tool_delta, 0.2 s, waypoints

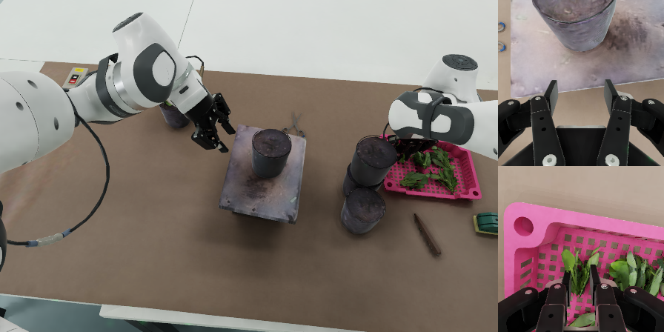R 437 845 586, 1 100 0, 100 -1 4, 21. L -59 694 530, 48 87 -14, -28 0 -96, 55. Camera 864, -1 84 55, 100 1 0

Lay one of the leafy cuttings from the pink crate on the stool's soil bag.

R501503502501500498499 L500500500500500500501
